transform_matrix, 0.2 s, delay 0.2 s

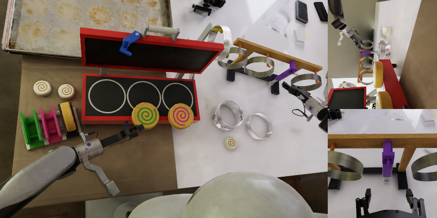R 461 -621 178, 76 -20 -62, -26 -96 0, 69. L 313 51 102, 34 -93 -15, -12 11 -99, 69. Camera 153 203 864, 29 -31 -91, -11 -95 29
right matrix: 0.595 -0.263 0.759 0.461 -0.166 -0.965 -0.205 -0.621 0.786 -0.004 -0.618 0.178; gripper: 0.069
left matrix: -0.932 -0.119 0.341 0.313 -0.354 0.111 -0.929 0.051 0.073 -0.987 -0.145 0.102; gripper: 0.069

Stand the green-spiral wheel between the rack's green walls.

right matrix: 0.596 -0.264 0.759 0.461 -0.166 -0.965 -0.204 -0.621 0.786 -0.004 -0.618 0.178
left matrix: -0.933 -0.116 0.341 0.329 -0.353 0.110 -0.929 0.044 0.070 -0.987 -0.144 0.104
